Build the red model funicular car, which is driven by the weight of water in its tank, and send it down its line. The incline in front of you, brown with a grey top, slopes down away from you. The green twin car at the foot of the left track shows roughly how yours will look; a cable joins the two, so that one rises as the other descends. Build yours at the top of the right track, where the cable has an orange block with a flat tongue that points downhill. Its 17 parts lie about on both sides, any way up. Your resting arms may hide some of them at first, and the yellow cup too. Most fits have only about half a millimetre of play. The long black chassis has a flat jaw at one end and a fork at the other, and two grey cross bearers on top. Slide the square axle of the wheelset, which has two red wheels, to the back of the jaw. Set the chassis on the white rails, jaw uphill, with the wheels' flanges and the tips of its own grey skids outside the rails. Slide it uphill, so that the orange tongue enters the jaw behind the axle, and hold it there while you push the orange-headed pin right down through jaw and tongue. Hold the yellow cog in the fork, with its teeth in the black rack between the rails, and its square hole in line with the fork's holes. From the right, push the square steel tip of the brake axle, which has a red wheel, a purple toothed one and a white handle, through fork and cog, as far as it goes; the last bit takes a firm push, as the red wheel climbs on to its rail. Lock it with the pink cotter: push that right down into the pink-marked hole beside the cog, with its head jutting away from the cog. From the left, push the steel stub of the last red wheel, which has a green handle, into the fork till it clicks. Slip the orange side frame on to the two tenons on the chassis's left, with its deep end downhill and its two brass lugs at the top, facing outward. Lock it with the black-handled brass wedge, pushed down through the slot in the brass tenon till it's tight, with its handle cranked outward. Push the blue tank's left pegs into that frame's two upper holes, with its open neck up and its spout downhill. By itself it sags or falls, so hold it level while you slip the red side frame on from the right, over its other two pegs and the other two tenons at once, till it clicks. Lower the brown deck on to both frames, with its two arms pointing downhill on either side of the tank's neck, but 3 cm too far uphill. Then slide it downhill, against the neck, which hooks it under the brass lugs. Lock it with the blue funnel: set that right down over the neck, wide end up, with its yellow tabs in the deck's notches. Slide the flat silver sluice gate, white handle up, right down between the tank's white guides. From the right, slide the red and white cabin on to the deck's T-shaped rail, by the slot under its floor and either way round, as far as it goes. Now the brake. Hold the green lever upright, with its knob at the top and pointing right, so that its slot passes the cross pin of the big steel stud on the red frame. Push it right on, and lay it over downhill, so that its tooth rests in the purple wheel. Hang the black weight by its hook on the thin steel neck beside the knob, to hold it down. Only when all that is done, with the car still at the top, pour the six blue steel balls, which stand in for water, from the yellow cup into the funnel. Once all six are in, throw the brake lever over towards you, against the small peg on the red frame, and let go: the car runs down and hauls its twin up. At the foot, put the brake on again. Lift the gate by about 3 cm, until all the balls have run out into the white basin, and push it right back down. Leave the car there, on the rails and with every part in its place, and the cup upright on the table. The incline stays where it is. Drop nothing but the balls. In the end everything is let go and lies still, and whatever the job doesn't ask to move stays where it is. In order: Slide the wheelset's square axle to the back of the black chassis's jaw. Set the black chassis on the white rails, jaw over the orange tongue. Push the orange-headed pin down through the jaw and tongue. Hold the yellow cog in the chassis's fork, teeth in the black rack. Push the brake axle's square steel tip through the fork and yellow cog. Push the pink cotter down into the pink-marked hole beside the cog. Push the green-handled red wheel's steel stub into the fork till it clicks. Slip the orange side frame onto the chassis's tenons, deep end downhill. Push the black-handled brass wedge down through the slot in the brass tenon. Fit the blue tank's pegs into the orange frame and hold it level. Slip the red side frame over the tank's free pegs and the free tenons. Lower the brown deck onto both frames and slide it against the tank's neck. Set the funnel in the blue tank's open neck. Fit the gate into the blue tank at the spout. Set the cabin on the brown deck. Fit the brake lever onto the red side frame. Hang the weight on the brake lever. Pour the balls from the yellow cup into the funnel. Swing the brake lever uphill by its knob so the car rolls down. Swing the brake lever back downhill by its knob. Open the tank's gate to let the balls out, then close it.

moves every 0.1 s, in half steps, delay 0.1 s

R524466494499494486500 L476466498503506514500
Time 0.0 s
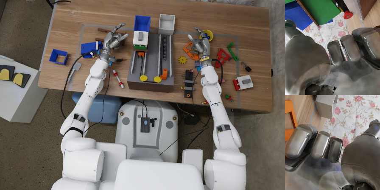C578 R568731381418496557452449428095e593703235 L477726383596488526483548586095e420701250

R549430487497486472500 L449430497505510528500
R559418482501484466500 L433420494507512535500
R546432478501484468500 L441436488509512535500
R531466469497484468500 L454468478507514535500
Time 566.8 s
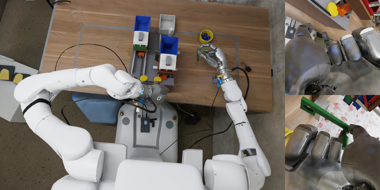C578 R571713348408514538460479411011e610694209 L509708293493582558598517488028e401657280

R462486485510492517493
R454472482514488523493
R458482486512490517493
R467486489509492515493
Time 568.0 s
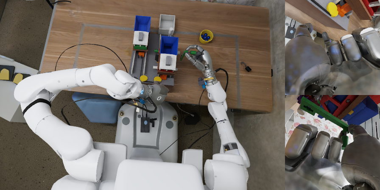C578 R553704341404484523479488403011e597704215 L509708293493582558598517488028e401657280

R484498500502498504493
R484496500
R488498499
R496498500
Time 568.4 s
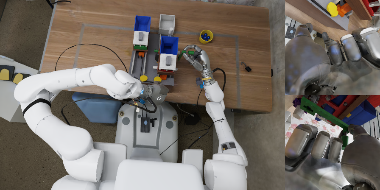C578 R550703341404482522480489403011e596705215 L509708293493582558598517488028e401657280

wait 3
R496500500
R494500501498500502493
R492500501
R492500501496500502493
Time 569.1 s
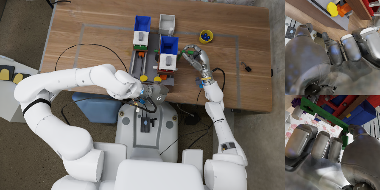C578 R550703341404481522480488403011e596705215 L509708293493582558598517488028e401657280

R494500501
R494498499496500500493
hold
hold
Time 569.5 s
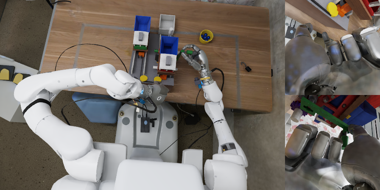C578 R548703341404481522480486403011e596705214 L509708293493582558598517488028e401657280

hold
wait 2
R498500502500498498493
hold
R496498502
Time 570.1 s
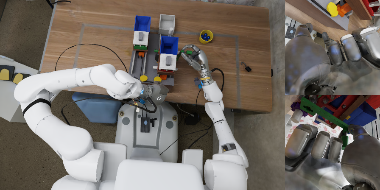C578 R548703341404482522480486403011e596705214 L509708293493582558598517488028e401657280

R492500501
R490500501
R488500501
R486498501
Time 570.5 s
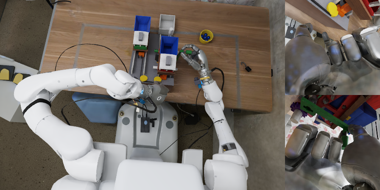C578 R548703342404482522480486403011e596705214 L509708293493582558598517488028e401657280

R488498501
R494498501
hold
hold
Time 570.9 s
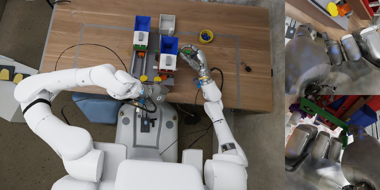C578 R546703342404482522481486403011e596705215 L509708293493582558598517488028e401657280

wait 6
R494500501502498498493
R490500501502496498493
R488500501
R490500501
R490500501
